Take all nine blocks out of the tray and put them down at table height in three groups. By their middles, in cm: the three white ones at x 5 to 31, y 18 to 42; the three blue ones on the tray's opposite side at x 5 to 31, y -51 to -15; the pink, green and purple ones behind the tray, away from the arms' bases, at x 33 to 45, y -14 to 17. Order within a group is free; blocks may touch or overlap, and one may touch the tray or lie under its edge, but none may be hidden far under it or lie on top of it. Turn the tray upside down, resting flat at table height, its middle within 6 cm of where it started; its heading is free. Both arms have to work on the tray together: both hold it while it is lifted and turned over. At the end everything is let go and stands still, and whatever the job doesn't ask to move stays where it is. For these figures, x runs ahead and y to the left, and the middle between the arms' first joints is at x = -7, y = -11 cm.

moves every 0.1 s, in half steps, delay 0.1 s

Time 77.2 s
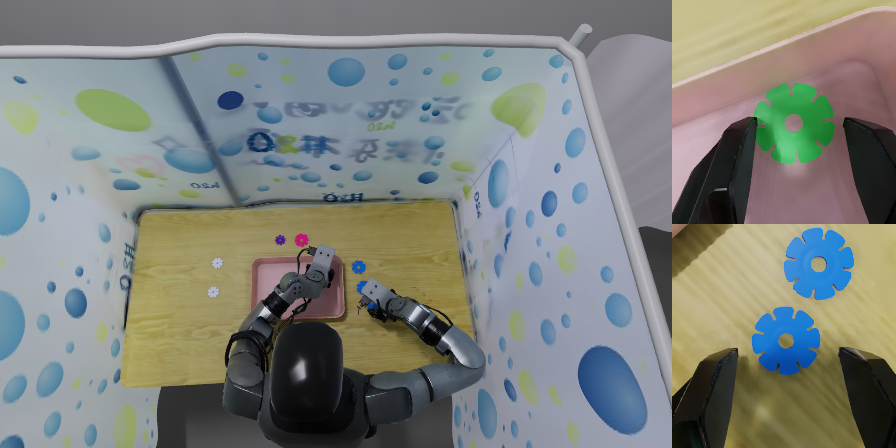C570 R531778294468591527565501576050e570714254 L495783320517586548594500466036e454741271

L497514488
L497514488
L498512490
L499502494
L501492498
L500488502
L500476502
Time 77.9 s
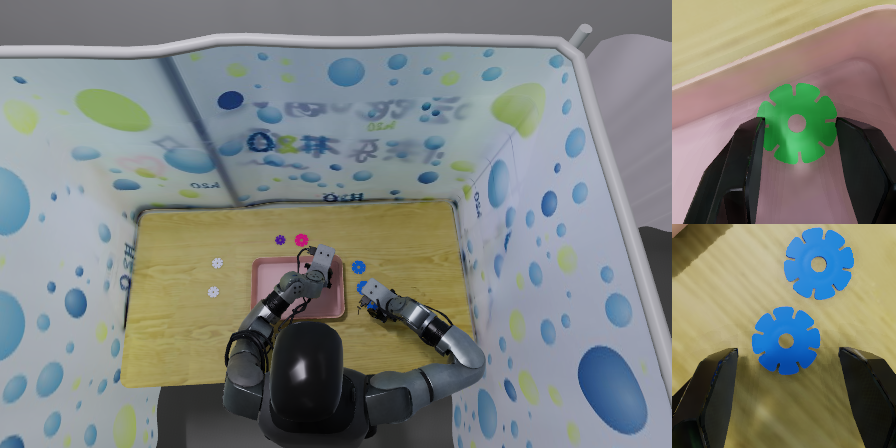C570 R531778294468591527565501576050e570714254 L495782320516587547594502465035e455740272

L501466504
L504456507
L506454507
L506454507
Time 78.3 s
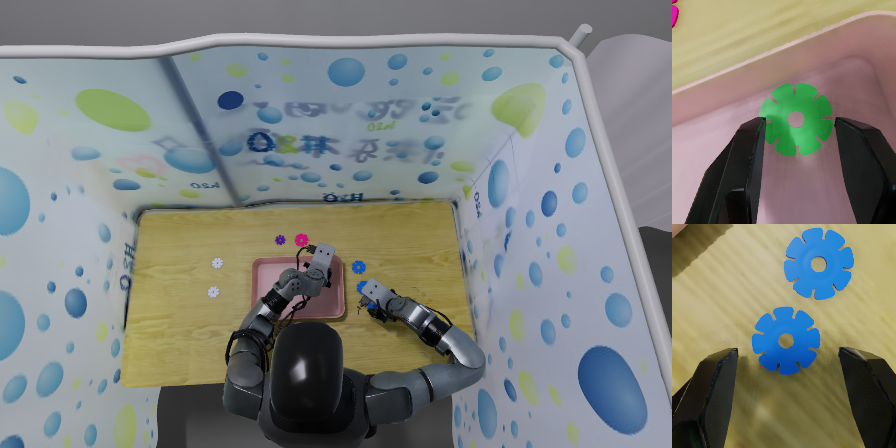C570 R531778294468591527565501576050e570714254 L494778319515588546594502465034e455739273

L506454507
L506452507
L503458505
L503470505
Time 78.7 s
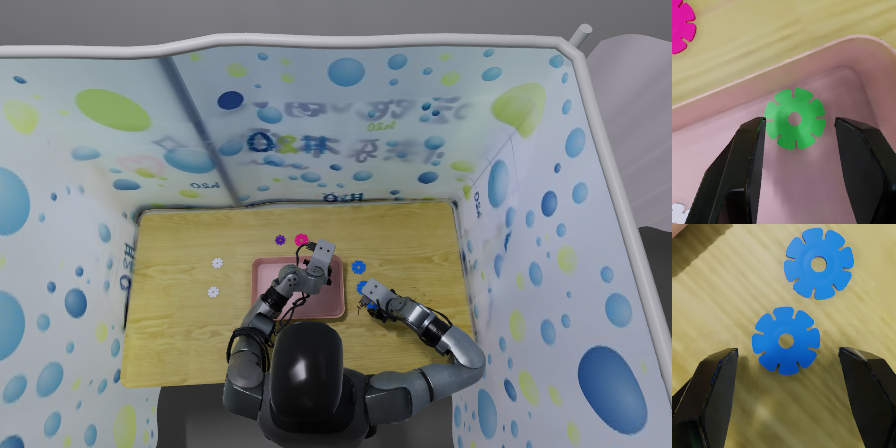C570 R531778294468591527565501576050e570714254 L494772320515588546594502465034e456738274

L503480505
L503484505
L504486507
L506486507
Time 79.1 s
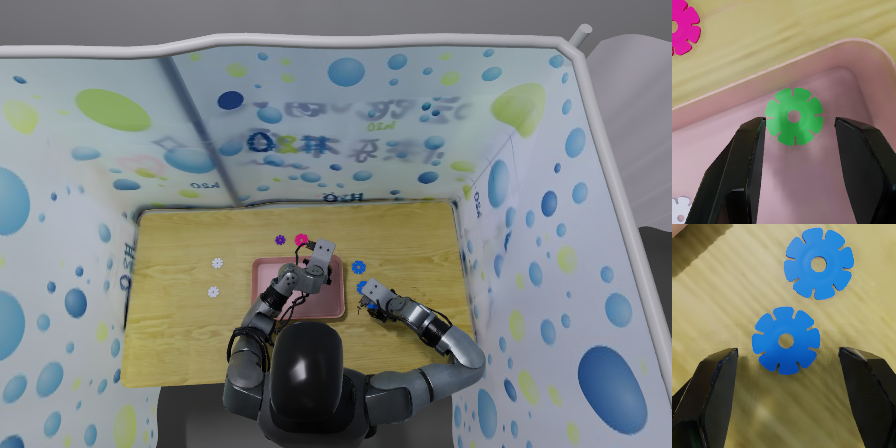C570 R531778294468591527565501576050e570714254 L494771319515588545594502465034e456738274

L504486507
L503490505
L503494503
hold
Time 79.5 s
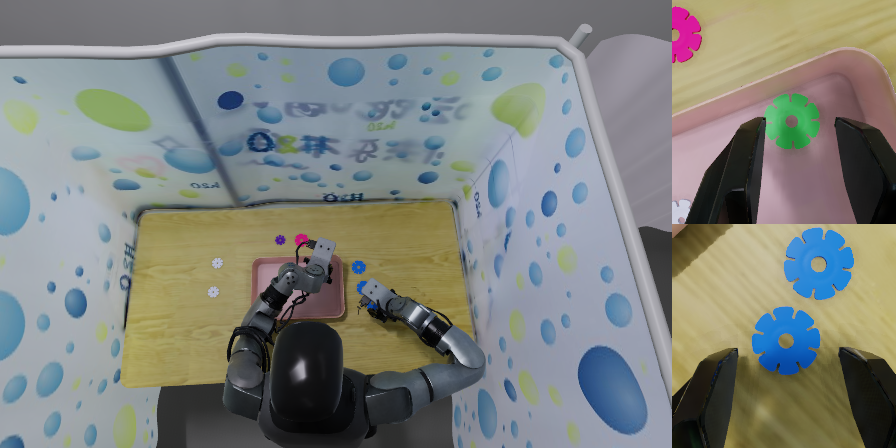C570 R531778294468591527565501576050e570714254 L495770320516587547594501465034e456738275

hold
hold
L500512498500500500518
L498524499500500500518
